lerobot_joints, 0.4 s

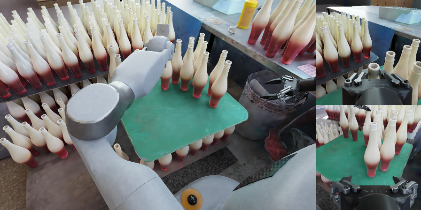R joints -144 49 112 123 58 -30 -47, 304 -444 207, 75 32 -58, 39 -92 0, 102. L joints -31 -86 67 -61 -104 23 -13, 736 -251 265, 64 -62 -46, -70 -72 0, 28. Camera 107 237 705, 56 -38 -74, -56 -83 0
{"right_j1.pos": -143.8, "right_j2.pos": 48.5, "right_j3.pos": 112.3, "right_j4.pos": 122.6, "right_j5.pos": 57.7, "right_j6.pos": -29.9, "right_j7.pos": -46.6, "right_grip.pos": 100, "left_j1.pos": -30.6, "left_j2.pos": -86.2, "left_j3.pos": 67.3, "left_j4.pos": -60.7, "left_j5.pos": -104.3, "left_j6.pos": 22.7, "left_j7.pos": -13.5, "left_grip.pos": 27}

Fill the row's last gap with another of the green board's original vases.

{"right_j1.pos": -143.8, "right_j2.pos": 48.5, "right_j3.pos": 112.3, "right_j4.pos": 122.6, "right_j5.pos": 57.7, "right_j6.pos": -29.9, "right_j7.pos": -46.6, "right_grip.pos": 100, "left_j1.pos": -33.4, "left_j2.pos": -85.7, "left_j3.pos": 65.6, "left_j4.pos": -60.8, "left_j5.pos": -105.5, "left_j6.pos": 24.5, "left_j7.pos": -13.6, "left_grip.pos": 0}
